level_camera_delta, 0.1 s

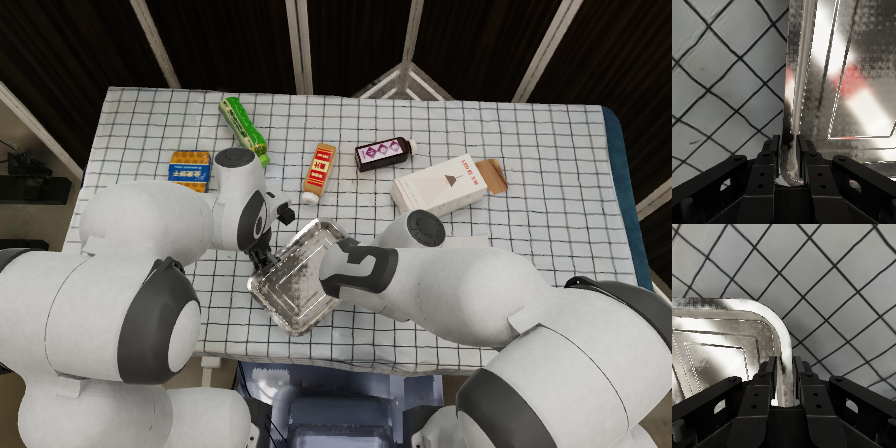R 45 1045 309, -29 96 2, 64 21 -74, 15. L -173 1054 344, 2 96 -29, 72 -21 -66, 15. Camera 1133, -1 92 39, 100 1 0

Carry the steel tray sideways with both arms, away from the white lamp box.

R418511505499499499485 L420503504501502502485
